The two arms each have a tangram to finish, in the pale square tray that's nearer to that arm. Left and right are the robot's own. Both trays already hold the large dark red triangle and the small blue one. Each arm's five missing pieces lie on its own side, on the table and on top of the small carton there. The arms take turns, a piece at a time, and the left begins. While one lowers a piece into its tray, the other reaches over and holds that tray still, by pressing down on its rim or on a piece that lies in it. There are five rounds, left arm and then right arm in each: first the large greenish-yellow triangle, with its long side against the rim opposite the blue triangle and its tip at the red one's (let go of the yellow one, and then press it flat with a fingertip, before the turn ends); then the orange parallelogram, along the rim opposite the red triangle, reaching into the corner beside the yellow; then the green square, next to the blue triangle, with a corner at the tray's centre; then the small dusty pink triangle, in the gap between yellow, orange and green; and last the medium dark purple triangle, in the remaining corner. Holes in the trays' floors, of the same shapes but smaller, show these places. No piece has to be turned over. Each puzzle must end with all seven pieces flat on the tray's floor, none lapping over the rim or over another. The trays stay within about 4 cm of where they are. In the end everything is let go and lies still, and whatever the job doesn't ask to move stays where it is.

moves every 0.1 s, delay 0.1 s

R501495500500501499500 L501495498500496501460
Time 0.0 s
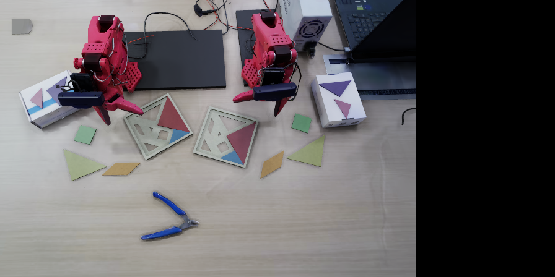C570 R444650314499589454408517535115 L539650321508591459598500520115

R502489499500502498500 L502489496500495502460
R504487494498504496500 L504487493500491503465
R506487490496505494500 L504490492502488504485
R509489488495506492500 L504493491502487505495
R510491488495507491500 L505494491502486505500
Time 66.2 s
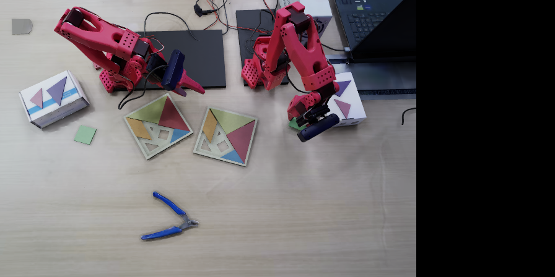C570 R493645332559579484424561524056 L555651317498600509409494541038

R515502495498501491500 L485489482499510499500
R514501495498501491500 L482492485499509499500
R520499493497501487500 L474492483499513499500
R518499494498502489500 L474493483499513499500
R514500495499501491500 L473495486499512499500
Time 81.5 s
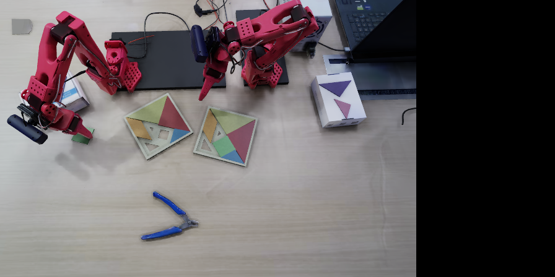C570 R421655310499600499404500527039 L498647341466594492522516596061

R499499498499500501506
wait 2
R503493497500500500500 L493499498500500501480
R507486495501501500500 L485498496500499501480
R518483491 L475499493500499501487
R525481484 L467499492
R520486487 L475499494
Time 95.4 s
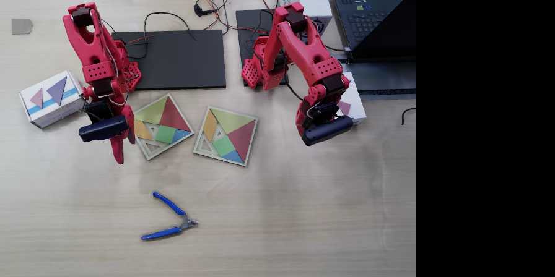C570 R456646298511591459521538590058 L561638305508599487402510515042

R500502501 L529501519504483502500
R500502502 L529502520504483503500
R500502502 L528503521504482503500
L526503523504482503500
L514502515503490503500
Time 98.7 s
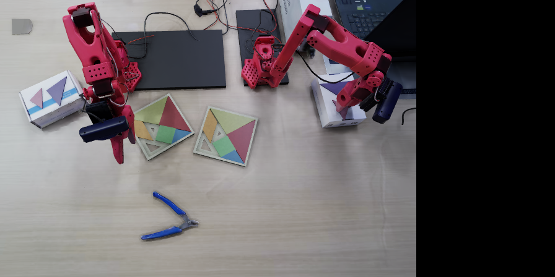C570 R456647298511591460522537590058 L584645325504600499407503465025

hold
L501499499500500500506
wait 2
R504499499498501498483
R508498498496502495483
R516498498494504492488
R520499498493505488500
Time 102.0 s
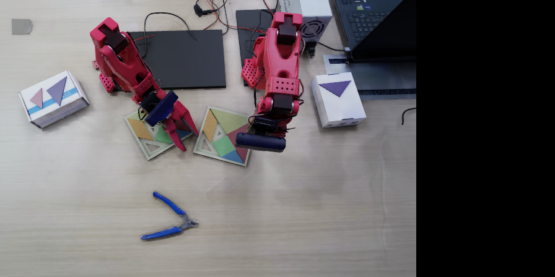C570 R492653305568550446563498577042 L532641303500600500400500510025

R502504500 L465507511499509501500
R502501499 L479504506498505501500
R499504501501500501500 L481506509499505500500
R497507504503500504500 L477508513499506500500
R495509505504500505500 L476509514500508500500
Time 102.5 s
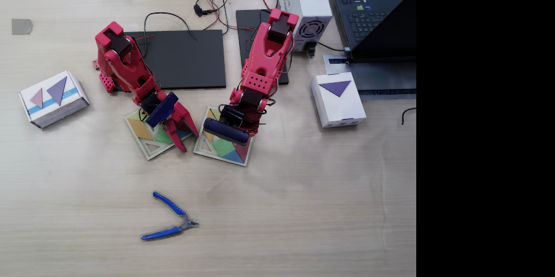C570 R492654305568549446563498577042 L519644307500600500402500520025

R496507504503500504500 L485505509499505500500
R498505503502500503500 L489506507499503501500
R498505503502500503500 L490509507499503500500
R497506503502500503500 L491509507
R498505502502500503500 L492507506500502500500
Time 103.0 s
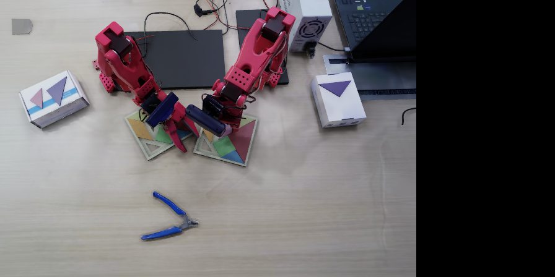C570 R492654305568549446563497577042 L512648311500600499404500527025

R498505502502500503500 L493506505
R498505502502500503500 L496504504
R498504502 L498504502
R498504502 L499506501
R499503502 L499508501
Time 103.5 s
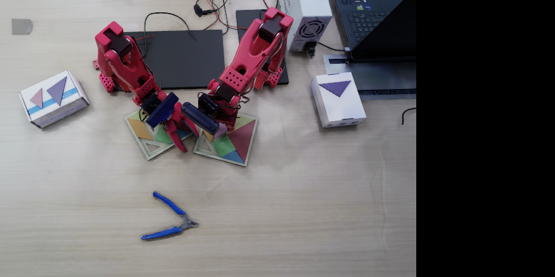C570 R492654305568550446563497577042 L510651313500600499404500528025

R499503501 L499507501
R499503501 L499504501
R499502501 L499501501
R499502501
R499502501
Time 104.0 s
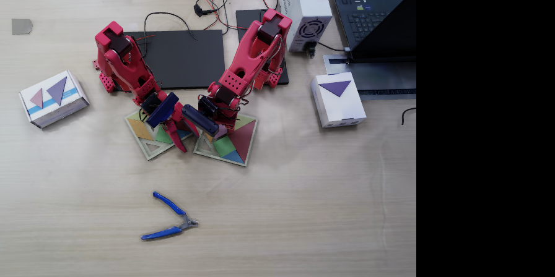C570 R492654305568550446563497577042 L510653313500600500404500528025

R499502501
hold
hold
hold
hold
L498499500500501500527
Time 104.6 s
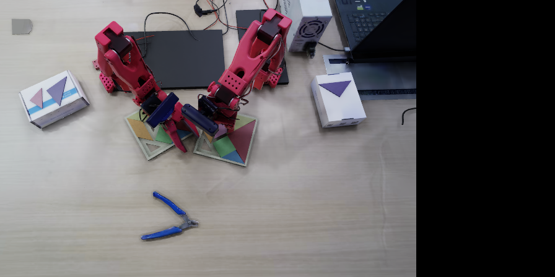C570 R492654305568550446563497577042 L510653313500600500404500529025

L498497500500500500527
L500495499495499504520
L503494500491499508505
L510497504491500507500
L516500507494501504500
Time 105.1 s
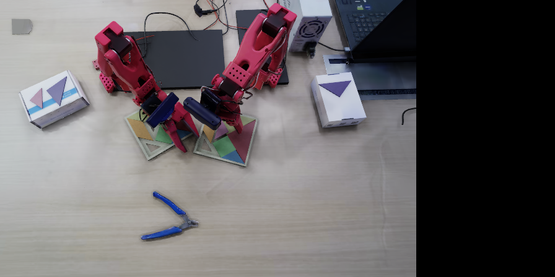C570 R492654305568550446563497577042 L510651314492599489404495529052

L520501510498500500500
L520501511
L512503505
L504506501
L501506499
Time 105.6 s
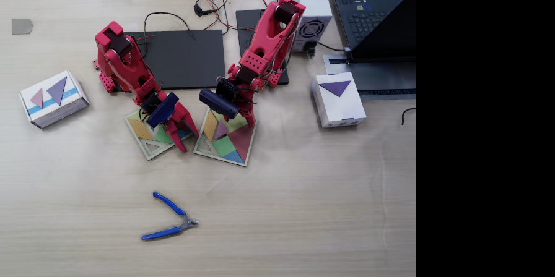C570 R492654305568550446563497577042 L517652317491599486404495529052

L502506499
L499502498499500500500
L497499496499501501500
L495499494499500501500
L494499493500498501500
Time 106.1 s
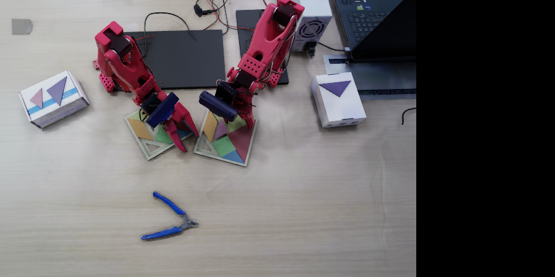C570 R492654305568550446563497577042 L516654317491599487404496529052

L494498492
L494499492
L494499492
L493499493
R500496500 L495499495
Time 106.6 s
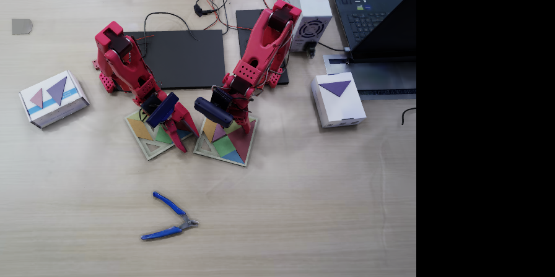C570 R492654305568550446563497577042 L514653314491599487404495529052

R501493499499500499500 L498499498
R501490498 L499499498
R501488498498500497500 L499499498
R501486498498501496500 L499499499
R504483496496501495500
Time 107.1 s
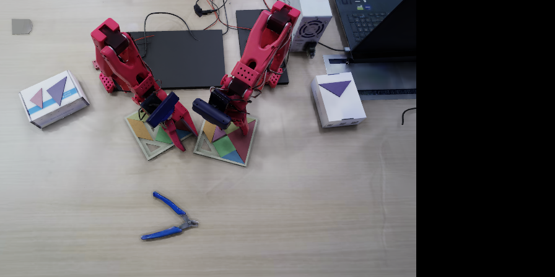C570 R491654306565556448563498577042 L513653313491599487404495529052

R505482494495501493500
R506483494494501493500
R507484493494501492500
R507484493494501492500
R507483493494501492500
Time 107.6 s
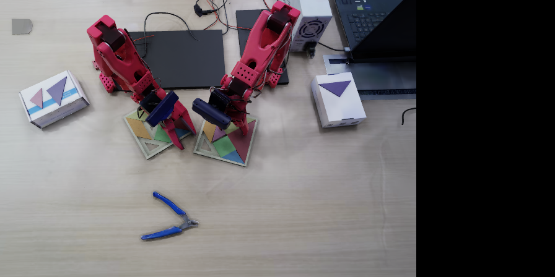C570 R490654306564558449563498577042 L513653313491599486404495529052

R507483492494501492500
R505487494495500494500
R504491495496500495500
R503493497498500497500
R502496498
R501498499
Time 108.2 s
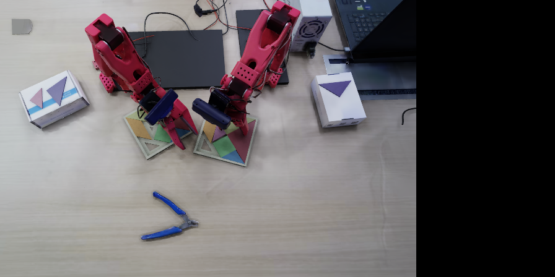C570 R491652306566553447563497577042 L513653313491599486404495529052

hold
hold
R497495497499501502500 L502495500499501500500
R492491494498502504500 L503491500499502500500
R484487485497505507500 L507489500498502500500
R477487479498508510500 L510488500497503500500
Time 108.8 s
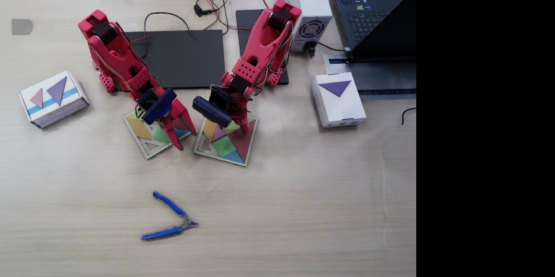C570 R489649303563554445565501576042 L513651313490598485405495530052

R484490484498506506500 L509492500
R482492486499506507500 L509493500497501500500
R474492483499508511500 L512490499494502501500
R477491484498507508500 L511492500495502500500
R476493487500507508500 L511494501496502500500
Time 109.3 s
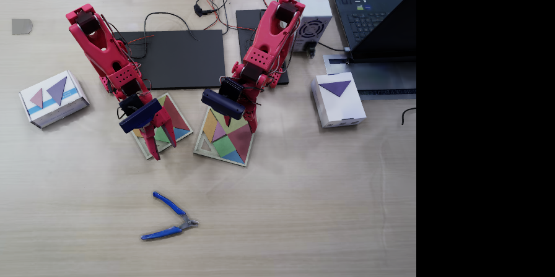C570 R477645295545564438574513566042 L517645312487596477406496534052

R470494486501508511500 L511493500495502500500
R475493487501507509500 L509494500496501500500
R474493490502507508500 L508496501497501499500
R468493490503508510500 L509496501496502499500
R471494491502506509500 L508497501497501499500
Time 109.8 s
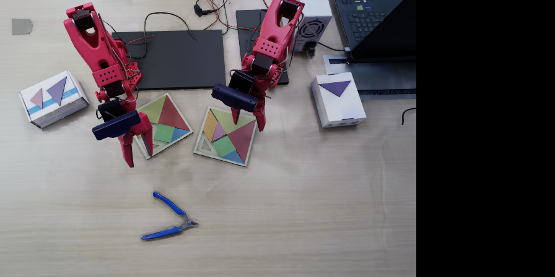C570 R461643290522574437579524556042 L521641311486594468408500539052

R471494494503506508500 L506498501498500499500
R466494497505508509500 L506498501498501499500
R470494496504507507500 L506498501
R470496499505507507500 L505500501499500499500
R465497503508507508500 L504500501
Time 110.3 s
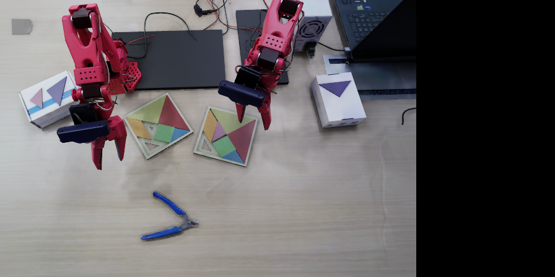C570 R447641288506581441581530550042 L523639311486592464408502540052

R467498504508506507500 L504500501499500499500
R469497505508506506500 L503500501
R467498509510507505500 L502501501
R468497509508507504500 L502502501
R469498512509506503500 L502502501
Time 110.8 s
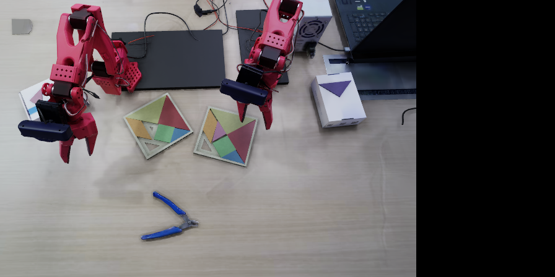C570 R430639291490588454584532544042 L524639311486592463409503540052

R468498515511506502500 L502501501
R469497516510507502500
R471498519509506501500
R472499522510506499500
R472499523510507498500
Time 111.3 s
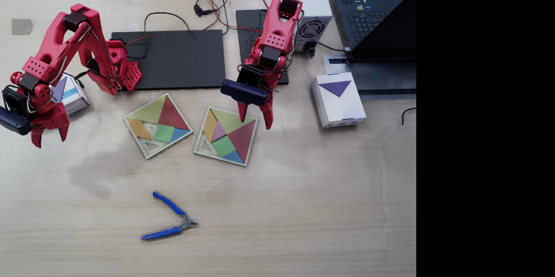C570 R413639302483595475588526539042 L524639312487592463408503540052

R484499513505504499500
R486500515506503498500
R482501524509505496500
R478500529509507495500
R487500517505503497500
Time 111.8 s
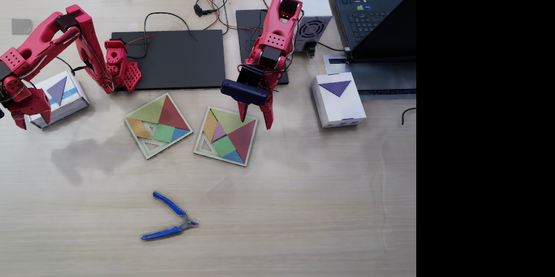C570 R403639313487599490593516533042 L524639312487592463408503540052

R489501518504504496500
R488502526506505494500
R487502527505505494500
R493501515503502496500
R496504512502502496500
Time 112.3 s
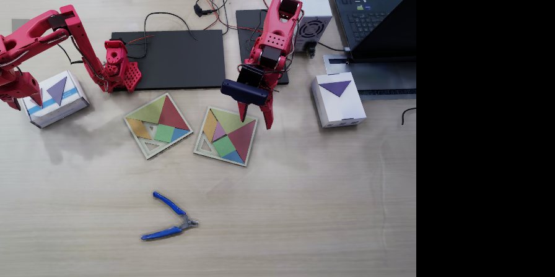C570 R398639323494600498596507527042 L524639312487592463408503540052

R496506513502502496500
R496506514502503496500
R497504511501502497500
R498503508
R499505504501500498500
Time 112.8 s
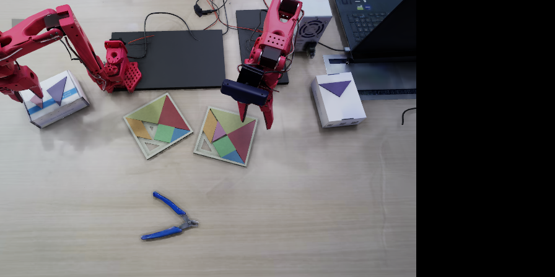C570 R396641329499600501597501523042 L524639312487592463408503540052

R500507501
R500508501
R500508501
R502508501
R501505501
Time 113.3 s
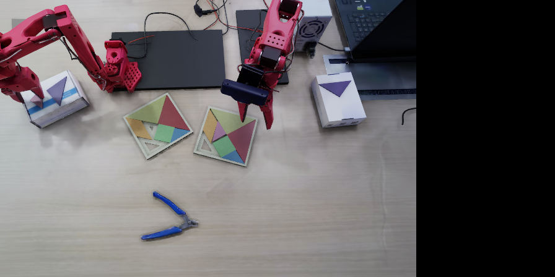C570 R395644329499600501597501523042 L524639312487592463408503540052

R501503501
R501502501
R501502501
hold
hold
R498499500499500501480
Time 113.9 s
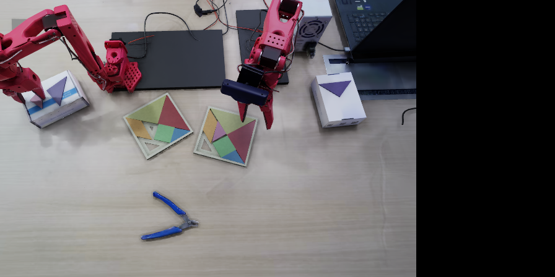C570 R395644329499600501597500523042 L524639312487592463408503540052

R496497498499500503480
R498498499500500501485
hold
hold
hold
